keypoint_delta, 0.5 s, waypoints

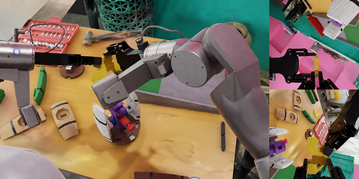R -85 452 440, -65 56 51, -33 -81 48, 45. L -122 440 439, 85 43 30, -51 58 63, 8. Camera 725, -6 78 62, 100 8 0

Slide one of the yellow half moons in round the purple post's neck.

R500500500504511494496489506 L453485530504496493495505503
